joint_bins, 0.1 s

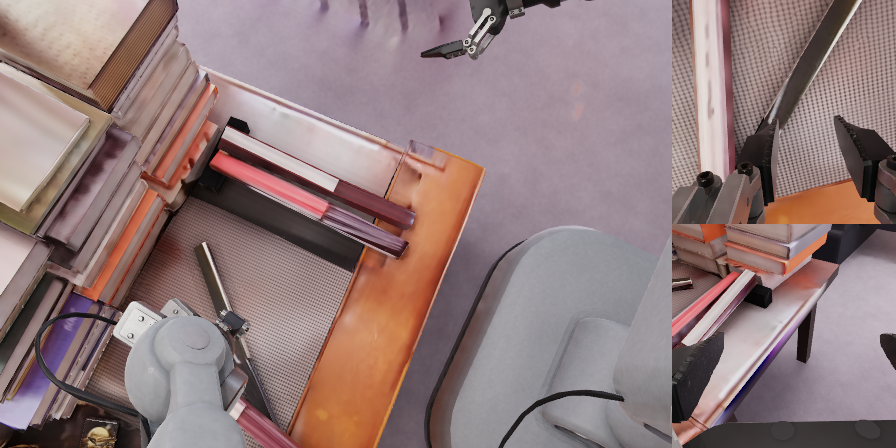R joints -92 52 36 94 26 6 -35, 416 -278 190, 76 52 -40, 57 -82 1, 100. L joints -1 -40 70 -87 -124 37 -37, 436 229 93, 4 -11 -99, -9 -99 10, 35. Camera 289 194 965, 11 -20 -97, -88 -48 0

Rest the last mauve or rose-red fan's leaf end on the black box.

128 128 128 128 128 128 128 255 121 131 138 129 134 127 140 88
